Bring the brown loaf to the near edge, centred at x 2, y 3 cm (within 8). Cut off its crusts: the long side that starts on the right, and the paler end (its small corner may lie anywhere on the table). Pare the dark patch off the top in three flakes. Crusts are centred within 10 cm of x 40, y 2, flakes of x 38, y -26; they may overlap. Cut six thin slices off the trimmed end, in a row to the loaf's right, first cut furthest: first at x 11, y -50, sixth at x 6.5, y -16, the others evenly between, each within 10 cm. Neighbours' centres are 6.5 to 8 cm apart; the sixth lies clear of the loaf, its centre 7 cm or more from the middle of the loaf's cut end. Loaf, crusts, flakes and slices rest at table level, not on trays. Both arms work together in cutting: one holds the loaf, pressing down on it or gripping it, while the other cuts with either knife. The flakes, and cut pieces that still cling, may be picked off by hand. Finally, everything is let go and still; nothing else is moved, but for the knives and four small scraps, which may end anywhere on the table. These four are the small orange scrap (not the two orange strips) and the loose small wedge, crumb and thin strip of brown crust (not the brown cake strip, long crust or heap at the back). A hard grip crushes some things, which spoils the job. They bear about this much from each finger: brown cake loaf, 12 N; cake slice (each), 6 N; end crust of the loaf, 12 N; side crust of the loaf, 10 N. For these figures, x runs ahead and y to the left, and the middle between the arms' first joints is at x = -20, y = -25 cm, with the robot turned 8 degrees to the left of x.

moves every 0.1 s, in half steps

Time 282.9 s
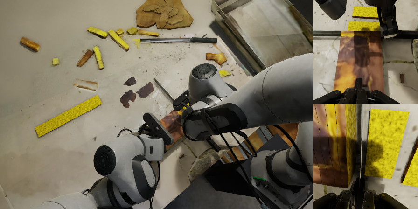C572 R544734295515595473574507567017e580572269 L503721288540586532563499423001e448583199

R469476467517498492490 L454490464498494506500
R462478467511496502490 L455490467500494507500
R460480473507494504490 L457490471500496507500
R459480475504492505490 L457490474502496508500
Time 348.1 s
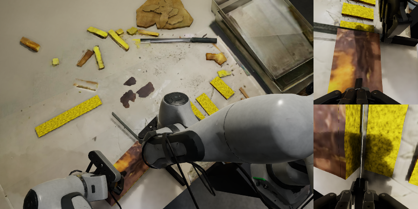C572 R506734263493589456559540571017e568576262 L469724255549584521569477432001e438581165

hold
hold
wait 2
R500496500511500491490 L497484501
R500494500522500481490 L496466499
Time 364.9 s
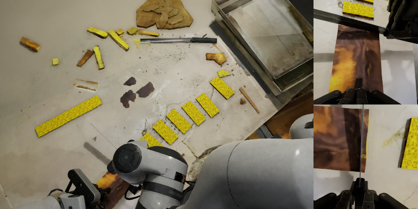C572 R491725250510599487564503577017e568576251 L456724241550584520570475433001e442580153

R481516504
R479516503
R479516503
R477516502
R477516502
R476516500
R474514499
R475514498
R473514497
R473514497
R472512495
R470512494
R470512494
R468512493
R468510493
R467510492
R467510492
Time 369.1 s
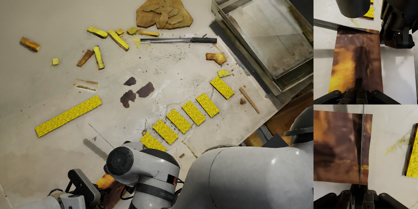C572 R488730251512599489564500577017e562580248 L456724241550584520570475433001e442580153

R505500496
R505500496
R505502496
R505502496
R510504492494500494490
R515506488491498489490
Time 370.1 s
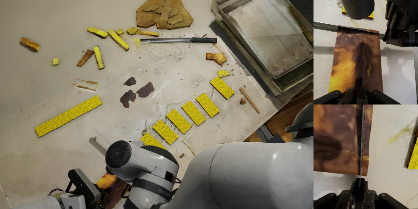C572 R492729248517597481564503577017e562580250 L456724241550584520570475433001e442580153

R505540496493500488490
R501542498497500491490
R499542502499498490490
R498540506491498503490
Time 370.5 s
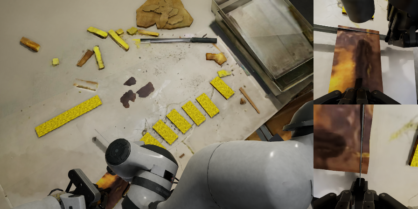C572 R493730247519596478564505577017e562580251 L456724241550584520570475433001e442580153

R499538509478498514490
R501536513469498525490
R502532516466500533490
R503526517467500535490
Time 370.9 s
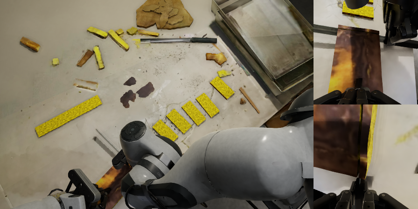C572 R492732246507592461561527574018e561580255 L456724241550584520570475433001e442580153

R505518518468502537490
R505514518482502524490
R504512515492502512490
R506510509
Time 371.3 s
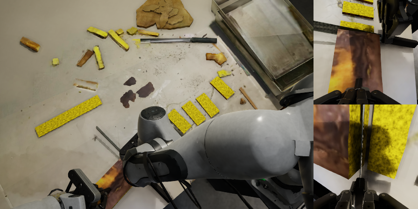C572 R492733248495586450556544570018e561580260 L456724241550584520570475433001e442580153

R508510503
R509512504
R509512508
R509512508
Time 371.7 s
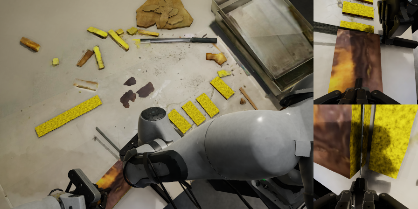C572 R492733248495586450556544570018e561580260 L456724241550584520570475433001e442580153

R509510508
R506510509
R503508507
R503506507
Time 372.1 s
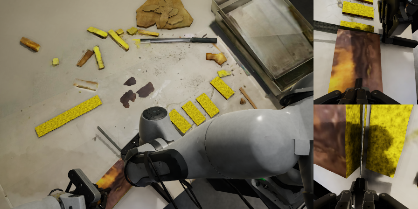C572 R493734248495587450556544570018e561580260 L456724241550584520570475433001e442580153

R502506504
R501506503
R502506501
R502506501
R502506501
R502506501
R502506501
R500506500
R500506500
R500504500
R502504501
R502504501
R502504501
R500504500
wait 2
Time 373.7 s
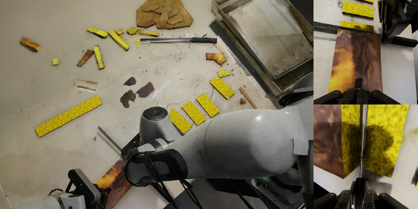C572 R493734248495587451557543570018e561580260 L456724241550584520570475433001e442580153

hold
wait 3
R497500501509500489490
R497500501520498477490
R497500501526498469490
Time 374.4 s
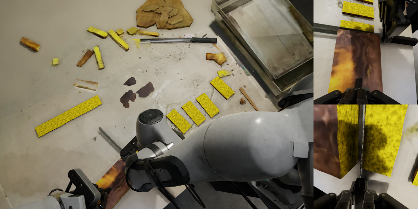C572 R495735249501590456559535573018e561580259 L456724241550584520570475433001e442580153

R492498497529500467490
R491496499529500467490
R494496501528502466490
R498496506519502472490
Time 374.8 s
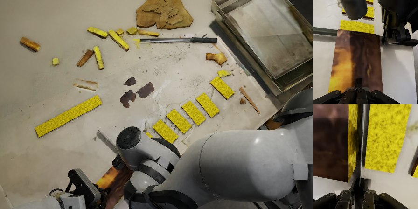C572 R494735248516594471562513577017e559582254 L456724241550584520570475433001e442580153

R502496511512502479490
R506496516508502484490
R510496521507502486490
R509496518506502487490
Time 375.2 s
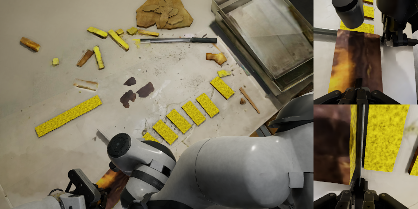C572 R494735249521595476563505578017e558583252 L456724241550584520570475433001e442580153

R508496513504502491490
R506496509501502491490
R507496507500502493490
R507496507500502493490
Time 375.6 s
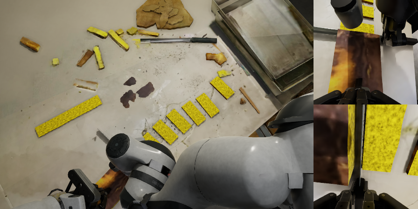C572 R494735250522595477563504578017e557583252 L456724241550584520570475433001e442580153

R507496507500502493490
R506496506502502494490
R502496504
hold
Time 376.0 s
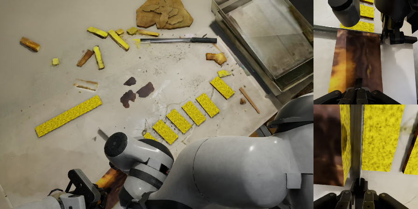C572 R495735251525594477564502577017e557583252 L456724241550584520570475433001e442580153

hold
hold
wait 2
R493490493502500504490 L498470499
R487484487504500508490 L497440498
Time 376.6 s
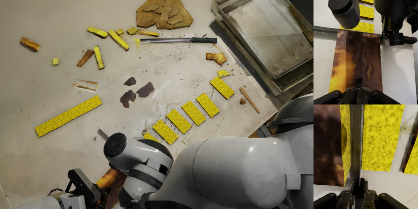C572 R495735250525594478564501577017e557583251 L456722241550584521570475433001e443579151

R484480484508500510490 L495428497
R477480477506500509490 L477424487498498503500
R470478473503498509490 L462426482497498508500
R468478472502498508490 L456428480496496509500
